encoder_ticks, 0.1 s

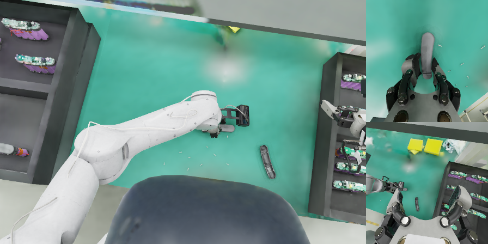R joints -66 16 63 -124 13 13 18, 458 -345 368, 77 22 -59, 25 -97 -4, 121. L joints 28 -92 -4 -48 43 -24 -50, 414 -69 18, 5 -26 -96, -99 -17 0, 25. Camera 183 18 1068, 22 3 -98, 16 -99 0
1295,2235,2769,632,2193,2191,2252,121,2371,997,2007,1506,2532,1772,1480,25

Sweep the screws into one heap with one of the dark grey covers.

1295,2235,2769,632,2193,2191,2252,121,2391,1028,2017,1425,2538,1806,1461,0
